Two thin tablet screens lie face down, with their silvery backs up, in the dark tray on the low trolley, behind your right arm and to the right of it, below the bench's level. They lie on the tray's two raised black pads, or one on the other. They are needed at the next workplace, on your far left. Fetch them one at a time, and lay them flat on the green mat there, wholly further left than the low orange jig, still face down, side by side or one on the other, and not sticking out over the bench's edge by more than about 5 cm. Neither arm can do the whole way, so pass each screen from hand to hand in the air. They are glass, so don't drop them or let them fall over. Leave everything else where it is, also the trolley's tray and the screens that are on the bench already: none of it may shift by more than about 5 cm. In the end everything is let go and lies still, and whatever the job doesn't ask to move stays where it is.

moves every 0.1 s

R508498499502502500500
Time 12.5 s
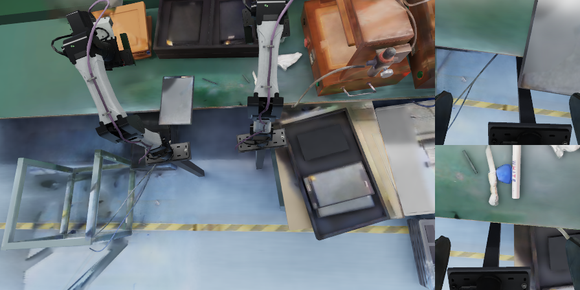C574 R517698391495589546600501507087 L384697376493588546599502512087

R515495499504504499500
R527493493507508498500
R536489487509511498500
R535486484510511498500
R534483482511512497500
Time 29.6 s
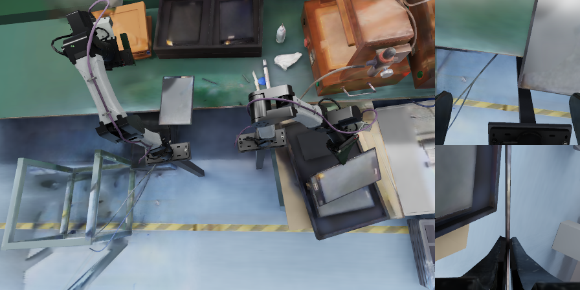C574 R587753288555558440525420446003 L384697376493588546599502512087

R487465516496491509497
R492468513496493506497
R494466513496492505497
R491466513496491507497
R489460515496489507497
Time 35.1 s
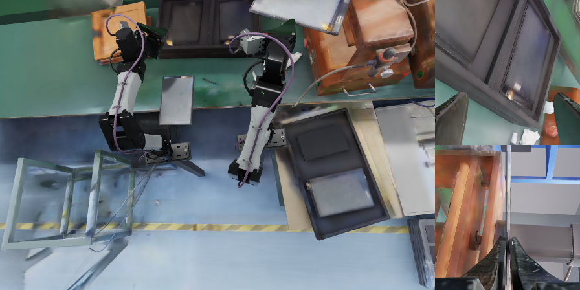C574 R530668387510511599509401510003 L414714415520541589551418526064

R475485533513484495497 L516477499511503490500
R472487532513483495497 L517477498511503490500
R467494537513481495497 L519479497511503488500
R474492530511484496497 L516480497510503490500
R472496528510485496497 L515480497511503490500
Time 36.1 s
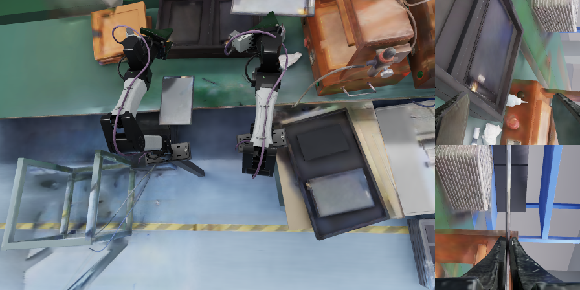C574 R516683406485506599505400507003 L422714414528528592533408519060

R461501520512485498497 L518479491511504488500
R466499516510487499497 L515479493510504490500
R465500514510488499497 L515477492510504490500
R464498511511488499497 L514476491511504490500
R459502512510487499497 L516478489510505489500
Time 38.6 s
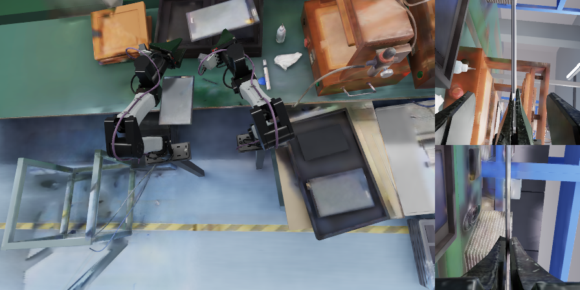C574 R475711414453511588499401512003 L433715405541510591502401510053

R489486502506497502497 L505485493506503498500
R490487502506497502497 L505486493506503498500
R490487502506497502497 L505486493505503498500
R490487502505497502497 L504487494505502498500
R492488502505498502497 L503490497504502499500
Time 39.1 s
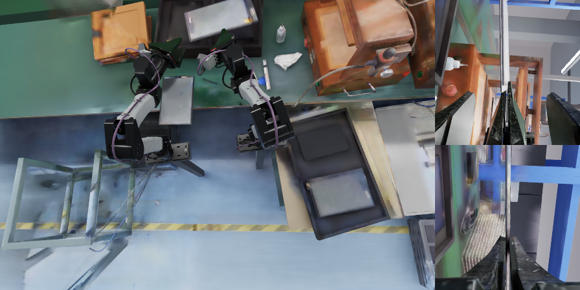C574 R473710414452509587500401510003 L434712404543506590501400506053

R495488502504498501497 L502496498
R497489502504499501497
R498491501 L500502500
R498493501 L500503501
R498495501 L500502501
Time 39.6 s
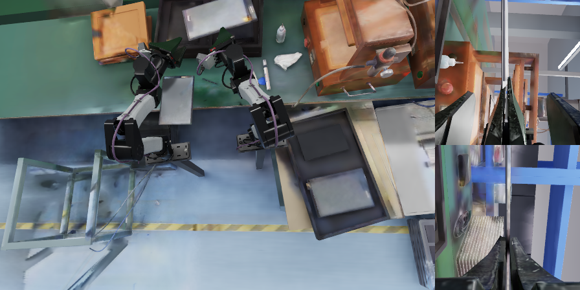C574 R473708415451506587500400507003 L434711403544504590500400504053

R498496501 L500502501
R499497501 L500502501
R499498500 L500502501
L500502501
L499502501
L499502501
L499502501
L499501506499497500500
L499500510500495500500
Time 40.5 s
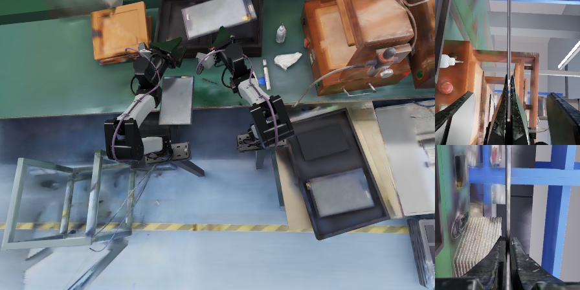C574 R472707415451505587501400506003 L435711403544504590500400504053

L502500518500495500500
L504499526500493500500
L501494524501493500500
L502487523504494500500
L500484522505494500500
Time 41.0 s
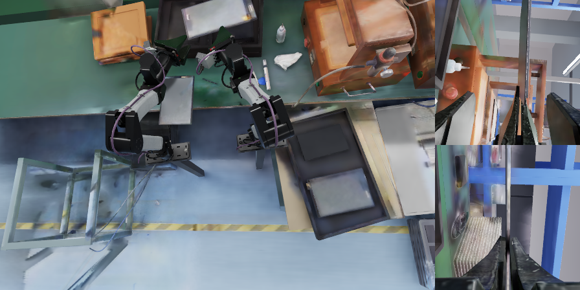C574 R472707415451505587501400506003 L438714408542508590501400508053

L502487524504494500500
L502489521503495500500
L501489518503495499500
L501489517504496499500
L501489516503496499500
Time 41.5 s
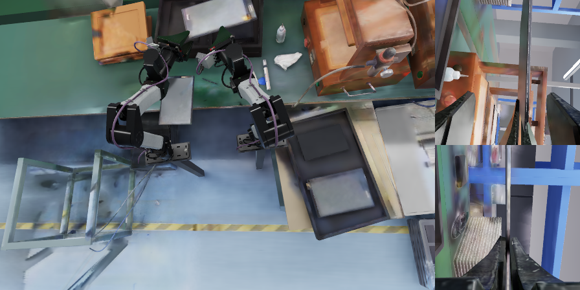C574 R472707415451505587501400506003 L441714412541508591501400508053

L502489516503497499500
L501487515503497499500
L500489513503497500500
L500490512503497500500
L499491510503497500460
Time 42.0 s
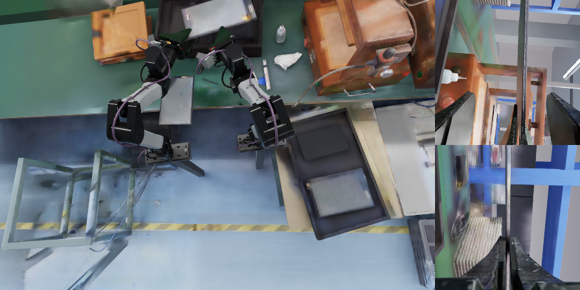C574 R472707415451506587500400507003 L442714414541508591501400508045

L498491510503497500460
L497490510503497499463
L497492510502497500485
R500496500 L497494509502497500495
R500496500 L496496508501497501500
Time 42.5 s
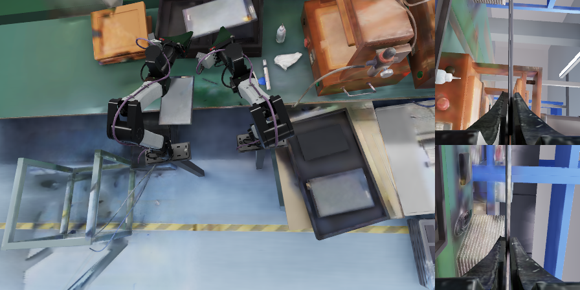C574 R473708415452507588500400508003 L443712415542506591500400506003

R499497499 L496497507501496501500
R498498499 L495497506501496501500
R498499499 L495498505501496501497
R497499499 L494499505500496501497
R497500498 L494500504500496501497
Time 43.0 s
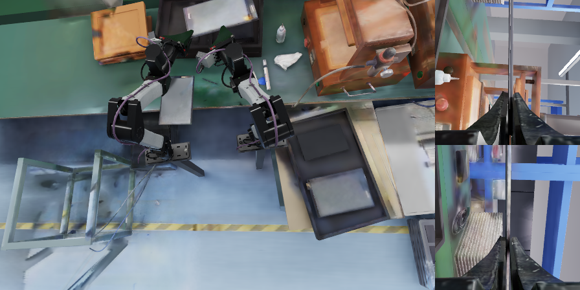C574 R473707415453506588501400507003 L443711415542505591500400505003

R497501498 L494501504500496500497
R497502498 L495502503500496500497
R497502498 L495502503499497500497
R496502498 L495502503
R496502498 L495502502
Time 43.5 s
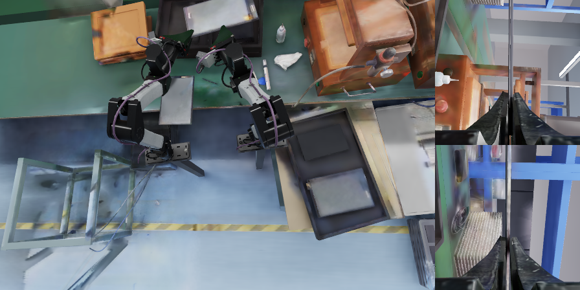C574 R473707415453505588501400507003 L444711415541505591500400505003

R496502498 L495502502
R496502498 L496502502
R497502498 L496502502
R497502498 L496502502
R496502498 L496502502
R496502498 L496502502
R497502498 L496502502
R497502498500498500529 L496502502
R496502498500498500529 L496502502
R498503499499499500523 L497501501
R506510502496503500500 L507492494502506499497
R510514504494505499500 L513482490506510497497
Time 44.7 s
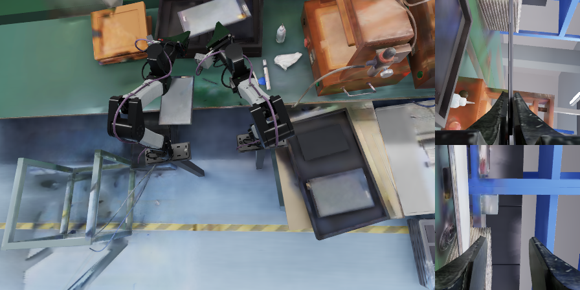C574 R470703414447500585501400501031 L439717419530512595503401511003

R510515504494506499500 L515480490507510497497
R510515503494505499500 L514481490507510497497
R509516502493505499500 L514481491506509497497
R509516502493505498500 L513483491506509497497
R509517494493505498500 L509486491505508498497
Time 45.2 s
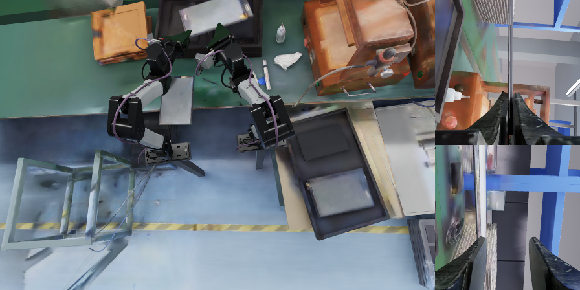C574 R471706414449504586500400505031 L440714418535508593502400508003

R510516486493504498500 L505487492504506498497
R516516476491506500500 L487493494503502499497
R520518470489507500500 L470498496502498500497
R524514476488509502500 L457505498501495500497
R528511485487511503500 L455511496500494500497
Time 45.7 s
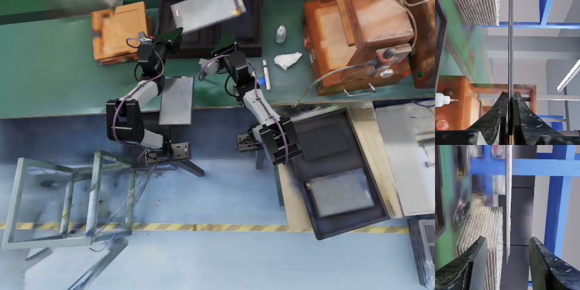C574 R477704405455507589502400508031 L431709418533501594501400501003

R530510492486512503500 L458516494498494501497
R525511497488510502500 L473516494497497500497
R530497499491512504500 L472513493498497500497
R534486499494514506500 L469513493498496500497
R541477498495516507500 L460515493498494500497
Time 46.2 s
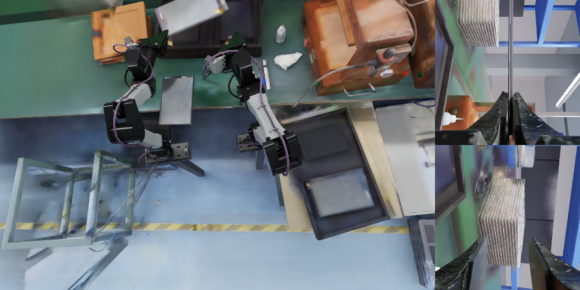C574 R488704403466515593507402518031 L416711418525500597501400499003

R532481498497513506500 L469515494497495500497
R533485497496513505500 L470514493497495500497
R535489495495513505500 L469516493497495500497
R542484493495516506500 L461518492496494500497
R533483493497513506500 L469518494496495499497
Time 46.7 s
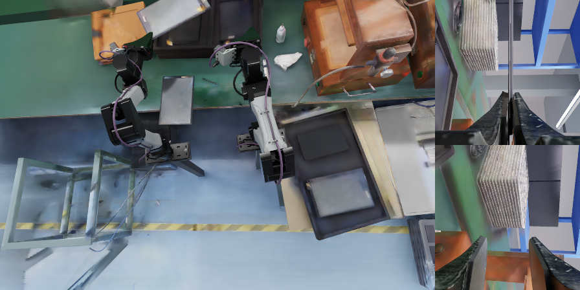C574 R501698402480515597514403518031 L402710417516498599502400498003

R532484491497512506500 L470519494495495499497
R535488489496513506500 L470522493495495499497
R541486487496515507500 L461524493494494498497
R530487489497511506500 L467525495494494498497
R528488487498511506500 L468528496493494497497
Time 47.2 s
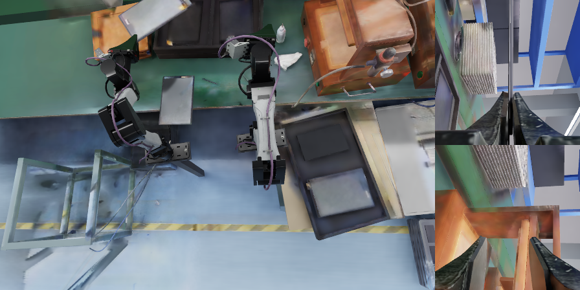C574 R516690397498515599523404515031 L386709414506495600504400494003

R529490485497512506500 L467530496493495496497
R536488481497514507500 L459531495492493496497
R528488485498511506500 L466529497492494496497
R526489483499511506500 L467527497493494495497
R524492482498510506500 L466524497494495496497
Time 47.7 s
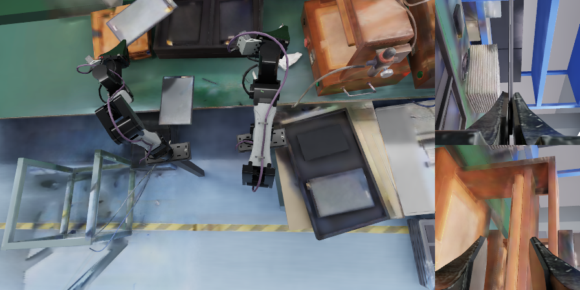C574 R528686392513516598529405512031 L373711411497496600503400496003

R530491478499513507500 L457523496495493496497
R522490482500510506500 L463520498495494496497
R518492482500509506500 L464518497496494496497
R519493481499509506500 L464518496496494496497
R525492476500512507500 L458519494496493495497
